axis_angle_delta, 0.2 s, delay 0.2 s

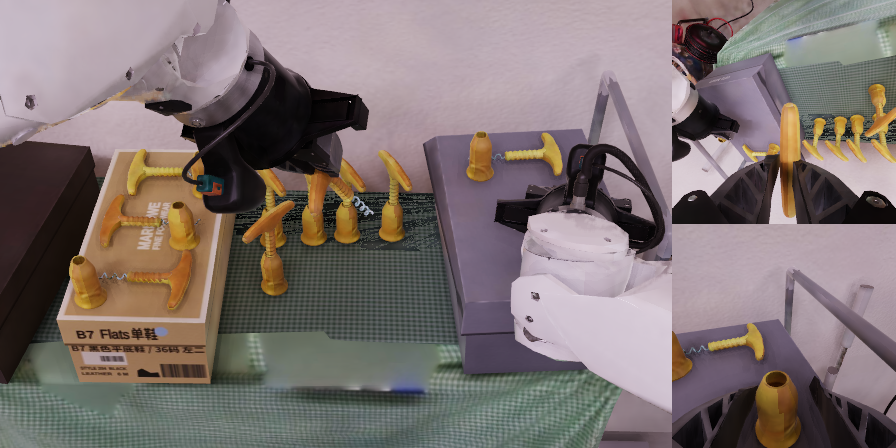R 645 -217 150, 87 -26 -41, -27 -96 5, 45. L 522 37 299, 38 -41 -83, 29 90 -32, 13. Camera 14 5 728, 71 3 -70, 3 -100 -2

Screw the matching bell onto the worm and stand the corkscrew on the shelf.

right position: 0.0 0.0 -0.1; rotation: -0.06 0.69 0.73 0.7; gripper: 0.0
left position: 0.0 0.0 0.0; rotation: -0.17 0.98 -0.13 0.1; gripper: 0.0
